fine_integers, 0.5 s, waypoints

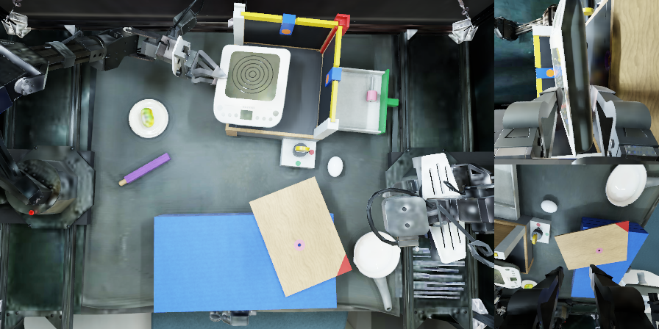R -33 -256 297, -5 31 -95, -99 -14 1, 32. L 248 46 126, -31 -94 -11, 2 11 -99, 29. Camera -4 5 848, 8 -2 -100, 0 -100 2
-3324,-25587,29730,-21989,19146,3630,3184,24770,4553,12585,-3299,-21601,19341,2853

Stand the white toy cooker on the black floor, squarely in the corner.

-3321,-25596,29715,-21989,19148,3627,3178,26084,4396,12016,-2874,-22144,19529,0
